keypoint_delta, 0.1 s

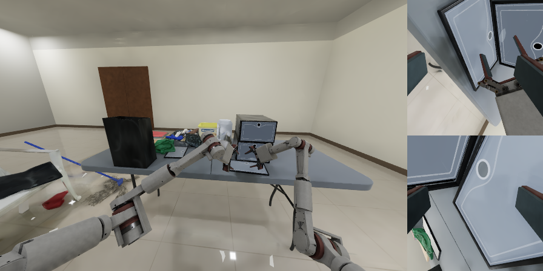R 287 382 746, -33 63 70, 27 77 -57, 78. L 170 329 631, 49 61 62, 38 -79 48, 78. Base. Camera 428, 0 28 96, 100 -1 0

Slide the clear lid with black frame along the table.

R501502498501502500500501498 L499500498501500501501500501 B500500500
